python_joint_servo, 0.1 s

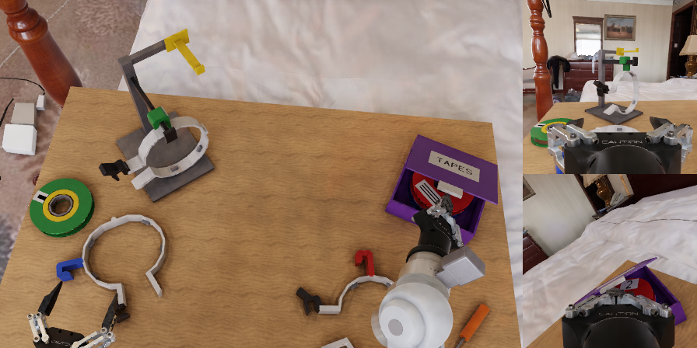R joints -53 77 24 114 58 -25 55, 608 -306 245, 89 -27 -38, -43 -77 -46, 0. L joints 119 -75 -46 -132 -23 -10 4, 347 288 217, 99 -6 -10, -6 -100 4, 101. Camera 154 -41 1076, 47 8 -88, 16 -99 0
right.servo_j([-0.925, 1.335, 0.422, 1.991, 1.006, -0.430, 0.955])
right.gripper.move(0.000)
left.servo_j([2.073, -1.305, -0.798, -2.305, -0.397, -0.168, 0.066])
left.gripper.move(0.101)

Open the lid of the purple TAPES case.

right.servo_j([-0.813, 1.303, 0.416, 1.962, 1.081, -0.464, 1.019])
